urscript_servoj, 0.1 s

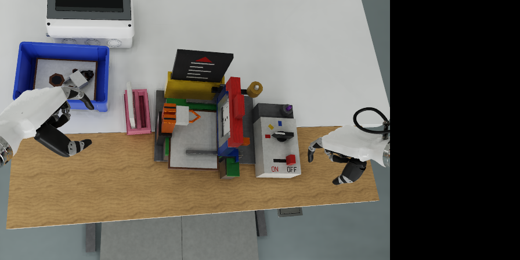R joints 110 -40 -58 121 -44 -13 -18, 262 -183 139, -59 43 -68, 76 59 -27, 57, tips -115 105 153, -126 180 163, -106 114 121, -122 112 104, -143 110 95. L joints -38 77 -10 -103 61 11 -12, 336 284 209, -2 -85 -53, 100 -3 1, 54, tips 47 102 186, 50 188 197, 52 125 145, 71 129 131, 93 133 126. Camera 153 203 774, 29 -17 -94, -4 -98 17
servoj([1.9150, -0.7052, -1.0157, 2.1180, -0.7718, -0.2344, -0.3214]) # right
rq_move(96) # right
set_thumb([-0.115, 0.105, 0.153]) # right
set_index([-0.126, 0.180, 0.163]) # right
set_middle([-0.106, 0.114, 0.121]) # right
set_ring([-0.122, 0.112, 0.104]) # right
set_little([-0.143, 0.110, 0.095]) # right
servoj([-0.6572, 1.3510, -0.1713, -1.8042, 1.0656, 0.1936, -0.2162]) # left
rq_move(112) # left
set_thumb([0.047, 0.102, 0.186]) # left
set_index([0.050, 0.188, 0.197]) # left
set_middle([0.052, 0.125, 0.145]) # left
set_ring([0.071, 0.129, 0.131]) # left
set_little([0.093, 0.133, 0.126]) # left

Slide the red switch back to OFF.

servoj([2.1444, -0.9148, -1.1426, 2.2021, -0.8345, -0.0736, -0.2677]) # right
rq_move(87) # right
set_thumb([-0.114, 0.106, 0.153]) # right
rq_move(100) # left
set_thumb([0.047, 0.102, 0.187]) # left
